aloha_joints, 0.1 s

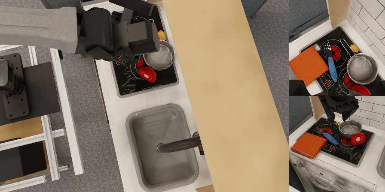R joints -9 99 79 -54 -29 -60, 364 -7 118, 32 44 -84, 82 -57 1, 42. Camera 350 -251 793, 4 16 -99, 97 -23 0
[-0.153, 1.733, 1.387, -0.938, -0.500, -1.042, 0.57]

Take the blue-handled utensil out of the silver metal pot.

[-0.125, 1.821, 1.356, -0.958, -0.511, -1.233, 0.59]
